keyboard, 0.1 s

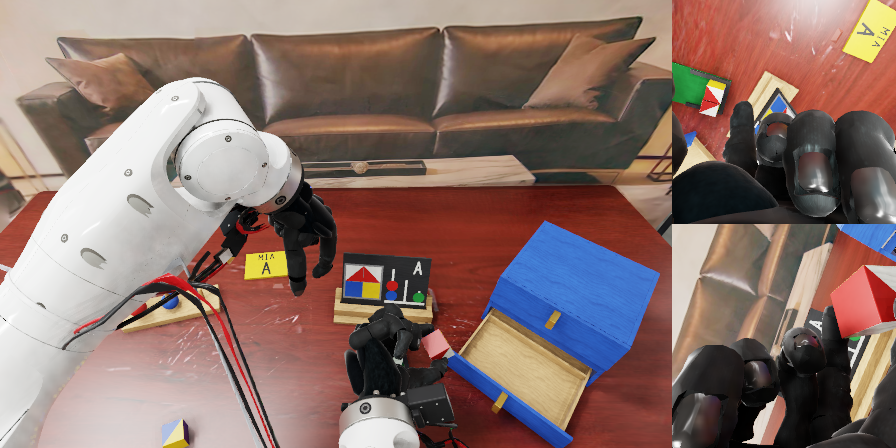R 139 467 260, 91 27 31, 27 16 -95, 29, tips -55 -134 168, -26 -168 161, -30 -151 102, -14 -149 95, -3 -130 70. L -51 405 327, -7 89 -45, 40 44 80, 49, tips -38 127 203, -19 178 195, -1 133 118, 2 131 100, 14 126 83. Camera 616, 0 68 73, 100 0 0

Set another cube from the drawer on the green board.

R> a7 r3 s2 q1 l1 x21 L> d5 r3 s1 k1 e1 z2
